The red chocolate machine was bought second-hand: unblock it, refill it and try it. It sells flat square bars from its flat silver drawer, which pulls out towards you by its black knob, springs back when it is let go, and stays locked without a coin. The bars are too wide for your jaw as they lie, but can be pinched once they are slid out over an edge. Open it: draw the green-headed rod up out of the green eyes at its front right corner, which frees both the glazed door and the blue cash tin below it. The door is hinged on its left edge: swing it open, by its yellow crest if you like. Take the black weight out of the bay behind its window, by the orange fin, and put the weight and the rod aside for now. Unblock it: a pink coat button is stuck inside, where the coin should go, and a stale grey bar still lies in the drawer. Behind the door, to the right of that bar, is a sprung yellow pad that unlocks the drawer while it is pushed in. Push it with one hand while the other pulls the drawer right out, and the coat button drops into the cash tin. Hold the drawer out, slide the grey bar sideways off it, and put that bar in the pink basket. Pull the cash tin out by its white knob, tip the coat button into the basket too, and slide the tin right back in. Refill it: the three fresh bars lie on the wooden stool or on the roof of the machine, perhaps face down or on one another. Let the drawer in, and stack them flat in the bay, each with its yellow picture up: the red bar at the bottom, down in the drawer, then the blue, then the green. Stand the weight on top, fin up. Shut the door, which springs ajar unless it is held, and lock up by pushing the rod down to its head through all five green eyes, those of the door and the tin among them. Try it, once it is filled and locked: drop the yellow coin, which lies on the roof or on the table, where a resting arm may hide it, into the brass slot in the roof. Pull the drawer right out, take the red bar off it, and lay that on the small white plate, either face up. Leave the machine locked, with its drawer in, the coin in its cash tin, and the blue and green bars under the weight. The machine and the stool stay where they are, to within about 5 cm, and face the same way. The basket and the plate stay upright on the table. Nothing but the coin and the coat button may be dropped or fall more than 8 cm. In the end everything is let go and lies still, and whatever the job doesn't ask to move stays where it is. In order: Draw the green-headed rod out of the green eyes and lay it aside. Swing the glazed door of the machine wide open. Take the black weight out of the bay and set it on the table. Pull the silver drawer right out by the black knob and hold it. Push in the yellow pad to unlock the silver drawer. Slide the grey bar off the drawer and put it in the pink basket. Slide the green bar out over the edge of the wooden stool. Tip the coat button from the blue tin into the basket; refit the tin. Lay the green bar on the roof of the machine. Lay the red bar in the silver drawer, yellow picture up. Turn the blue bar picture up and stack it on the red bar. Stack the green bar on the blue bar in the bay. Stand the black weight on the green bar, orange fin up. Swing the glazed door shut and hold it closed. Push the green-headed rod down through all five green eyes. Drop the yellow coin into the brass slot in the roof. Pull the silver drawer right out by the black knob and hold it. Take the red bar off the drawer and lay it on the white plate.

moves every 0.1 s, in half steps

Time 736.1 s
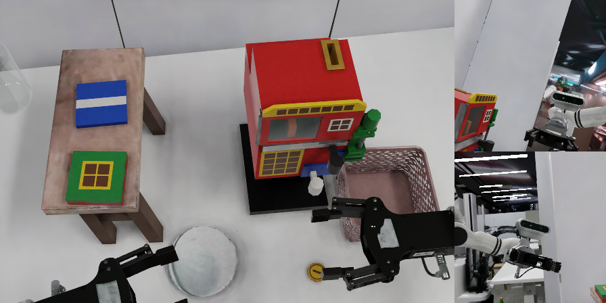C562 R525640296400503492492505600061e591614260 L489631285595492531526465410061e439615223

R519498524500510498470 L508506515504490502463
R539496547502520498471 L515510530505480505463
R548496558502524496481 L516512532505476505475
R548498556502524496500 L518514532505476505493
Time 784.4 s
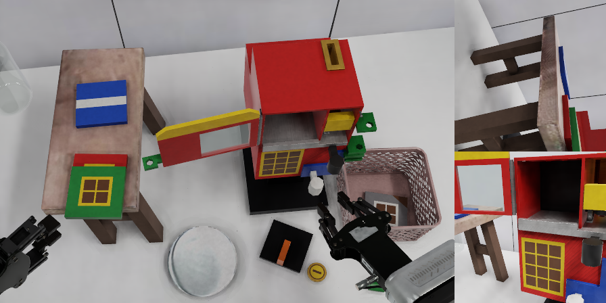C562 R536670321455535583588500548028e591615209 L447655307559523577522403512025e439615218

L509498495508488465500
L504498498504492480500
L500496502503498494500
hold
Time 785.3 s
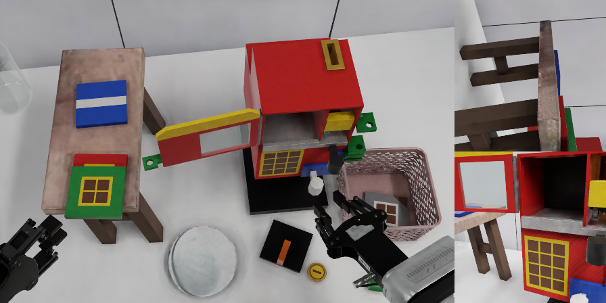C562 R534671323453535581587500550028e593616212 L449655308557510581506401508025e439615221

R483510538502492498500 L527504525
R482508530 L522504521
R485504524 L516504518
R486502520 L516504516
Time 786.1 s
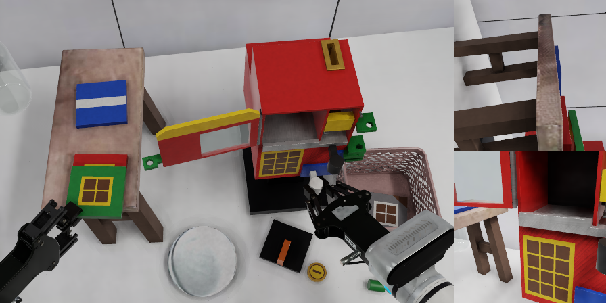C562 R531674329451535580585499553019e592619220 L454655314557510581505400508008e442616223

R500498502500500500482 L502504498498500500493
L500506498498500502493
R501498488 L501492494
R503498472 L501478490
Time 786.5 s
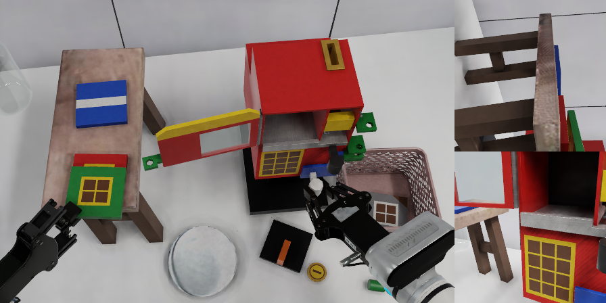C562 R531674329451535580585500553019e592619220 L454654313557511581506401509008e443617222

R505498454 L511462473
R507498442 L521452458502500498493
R505498456 L520466466
R504498462 L537474480504500498493e529502461
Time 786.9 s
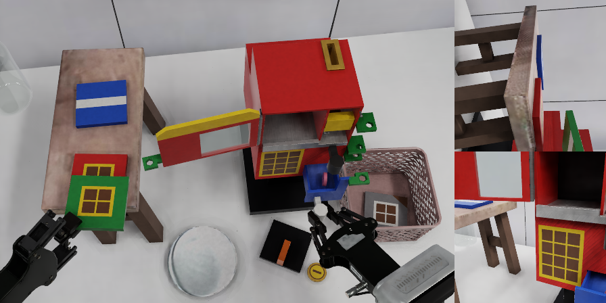C562 R531674318451535580585500553019e592616210 L457647307557511581506401509008e451619213

R505498456 L556466486508502499493e539502460
R506500452 L558464487508502497493
R519500474492508499490 L555464494506500499493
R533500494486514496490e514488480 L563464497504498498493
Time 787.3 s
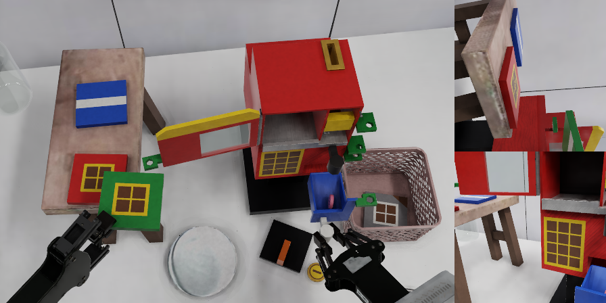C562 R534674312454538580587501550019e591613204 L470640305558507581507400504008e460619206

R538500500485516492490 L563466497506498499493e530488447
R540506499483516492490 L556466501
R540504503483518494490 L556466506502496500493
R540502503483518494490 L556464506
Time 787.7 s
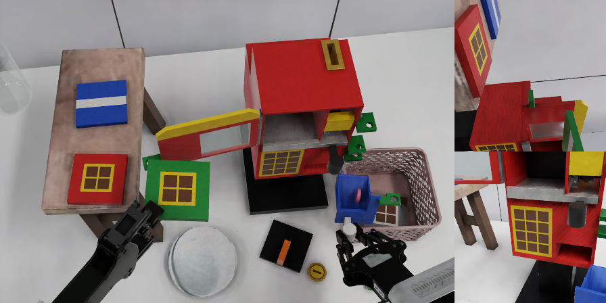C562 R541675312464549579592501540019e593612202 L482634305558506581507400502008e465617198

R538502502485516494490 L557466511502496500493
R540502505485516494490 L557468515502494502493
R538502504485516494490 L557468515
R536498506485516494490 L554474522500494500493
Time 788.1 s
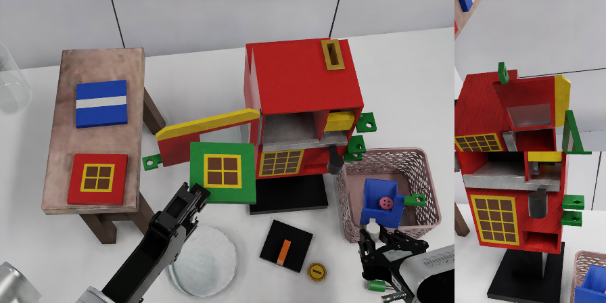C562 R550676312477560576596501529019e594612203 L494628308556506583508400502008e468614191

R538500506483518494490 L557476529500494500493
R535498508484518496490e516514536 L557476529e490500497
R523496509482512496490e526518555 L554482535500494498493e483506510
R515492510481506492490 L556488541500494498493
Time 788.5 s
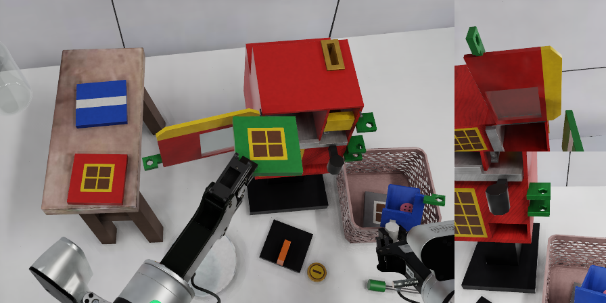C562 R557677313488571569599500517019e596615210 L506625314553506585508400503008e467614191

R509488511480508496490 L552488540500496496493
R499488512480506498490e508518584 L549492548499496494493e472518547
R492488513478504499490e514514600 L548498552499496494493e465520560
R496486516480500496490 L545500548500498496493
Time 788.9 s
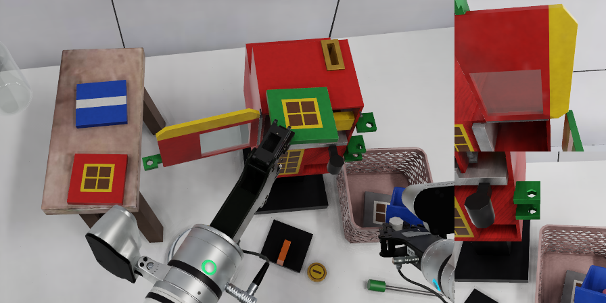C562 R559676314494583555599500512019e597619228 L517626325550506587504400505008e462618201

R495488511490500499490 L529498530
R489490509482502500490e500496585 L513492512e475504523
R495492511468506496490e494488624 L504492502e468500514
R495482524468504494490 L500496500
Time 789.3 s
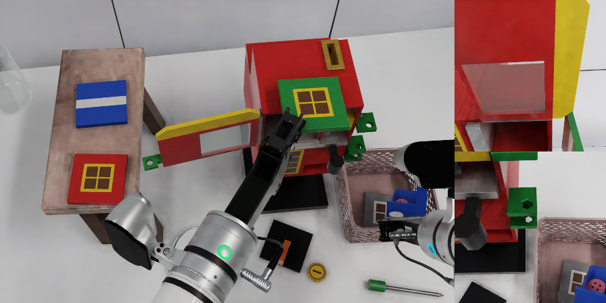C562 R558675316497592540600500508019e595617247 L520626327549506587503400505008e459619206

R490482521468502496490 L502496500
R490486521466502498490e481454615 L502496498
R489488523464504498490e485442613 L502496498e477498509
R499486526468504496490 Le477498511
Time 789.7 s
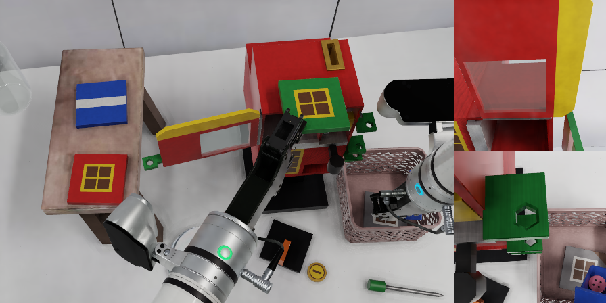C562 R557673319499599514600500505019e590609269 L520626327550506587502400505008e457619207

R497488522476504497490 L500496500
R496490518480504500490
R499494510488502499490
R499494510490502499490
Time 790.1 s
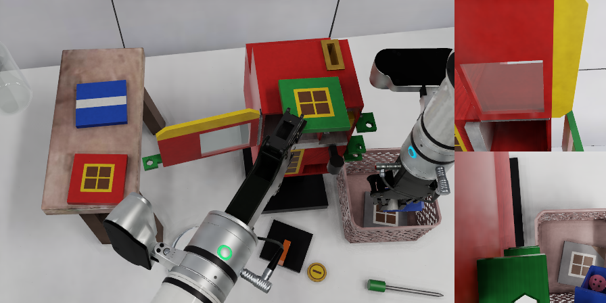C562 R557672321501600502600499503019e586602278 L520625327550506587503400505008e456619207

R497496510486502500490
R498494516484504500490e481448544
R498494516484504500490e477444544
R500492514492502499490
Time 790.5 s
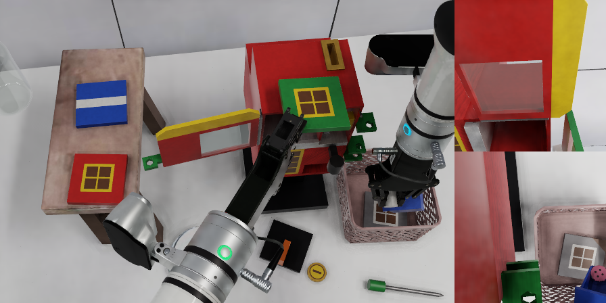C562 R557672322501599490600499502019e582594285 L520625327550505587502400505008e456619207

R497494510
R496498504
hold
hold
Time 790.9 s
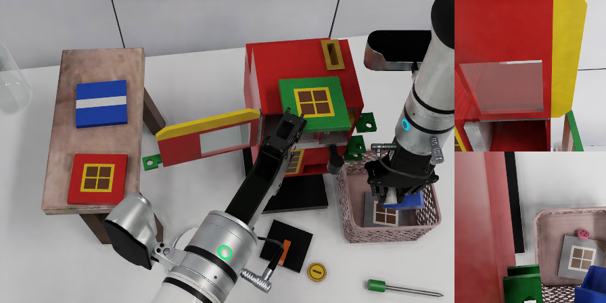C562 R556671323502599489600499501019e581592287 L520625327550505587502400505008e456619207

hold
hold
hold
R503484492514494504490 L511504507
